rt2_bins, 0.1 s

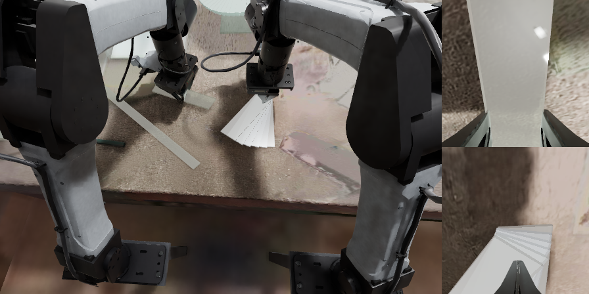R 392 -71 33, 1 0 -100, 1 -100 0, 0. L 405 138 28, 0 0 -100, 95 -32 0, 38. Camera 46 4 525, 39 5 -92, 6 -100 -3

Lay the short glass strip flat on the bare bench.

0 128 128 128 128 128 128 255 128 128 126 128 128 128 255
